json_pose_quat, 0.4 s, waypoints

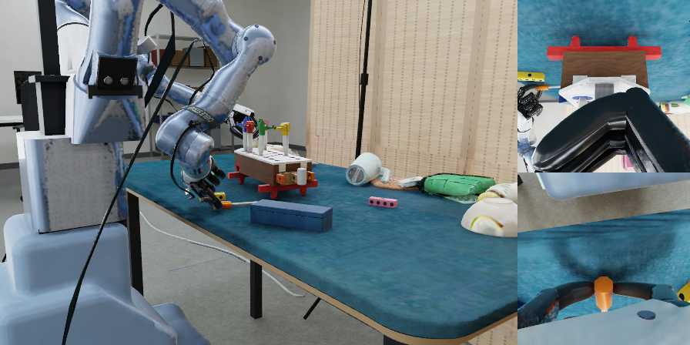R 225 -94 8, 42 -7 -91, 13 99 -1, 16, tips -5 98 111, -22 110 141, -25 79 89, -39 79 74, -58 82 68. L 461 165 127, -11 -81 -57, 99 -14 1, 18, tips 2 98 117, 24 114 143, 24 77 86, 39 75 74, 56 75 66. Camera -234 -966 266, 54 82 -18, 84 -55 0
{"right": {"position": [0.225, -0.094, 0.008], "rotation": [0.215, 0.064, 0.974, -0.020], "gripper": 0.016, "thumb": [-0.005, 0.098, 0.111], "index": [-0.022, 0.110, 0.141], "middle": [-0.025, 0.079, 0.089], "ring": [-0.039, 0.079, 0.074], "little": [-0.058, 0.082, 0.068]}, "left": {"position": [0.461, 0.165, 0.127], "rotation": [0.306, 0.669, 0.581, -0.348], "gripper": 0.018, "thumb": [0.002, 0.098, 0.117], "index": [0.024, 0.114, 0.143], "middle": [0.024, 0.077, 0.086], "ring": [0.039, 0.075, 0.074], "little": [0.056, 0.075, 0.066]}}

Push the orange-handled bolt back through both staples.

{"right": {"position": [0.228, -0.093, 0.009], "rotation": [0.215, 0.064, 0.974, -0.019], "gripper": 0.000}, "left": {"rotation": [0.307, 0.668, 0.582, -0.347], "gripper": 0.000, "index": [0.024, 0.113, 0.142]}}
